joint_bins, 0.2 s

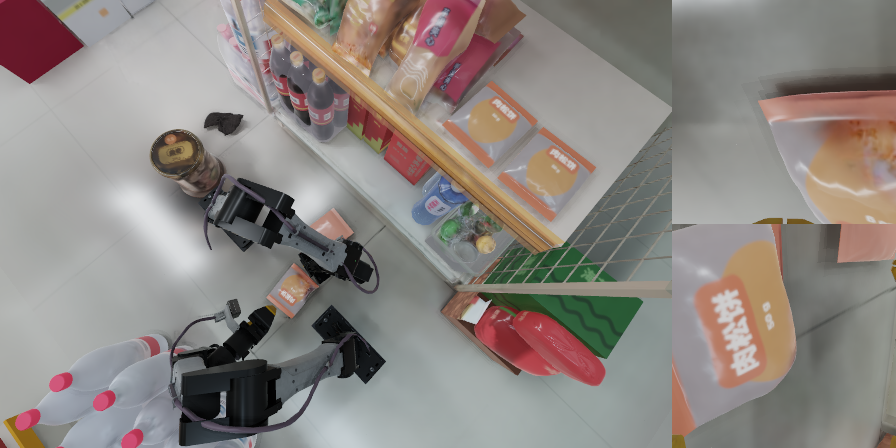R joints 139 126 70 -77 34 62, -104 -39 126, 79 6 -60, 61 0 80, 61. L joints -69 123 74 -66 12 -54, 68 -13 99, -34 31 -89, -24 -94 -23, 0. Camera 83 -112 939, 16 15 -98, 71 -70 1

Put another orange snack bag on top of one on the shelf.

129 131 128 131 128 126 168 128 130 127 132 128 127 0
